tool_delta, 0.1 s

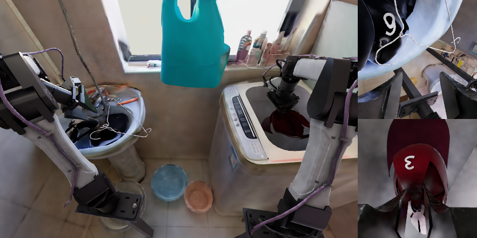R 465 499 503, 26 94 23, 92 -31 23, 23. L -390 429 450, 45 83 33, 84 -52 17, 57. Camera 1034, -3 73 69, 100 3 0

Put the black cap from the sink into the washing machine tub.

R497491545505509510477 L521477495509506498501
